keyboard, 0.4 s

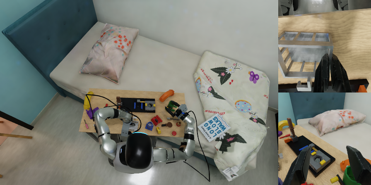R 226 937 425, -70 0 71, 71 0 70, 60. L -63 1106 333, 1 100 -1, -98 1 17, 4. Camera 1226, 2 87 48, 100 -2 0

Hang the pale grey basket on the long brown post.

L> r10 w1 q1 x4
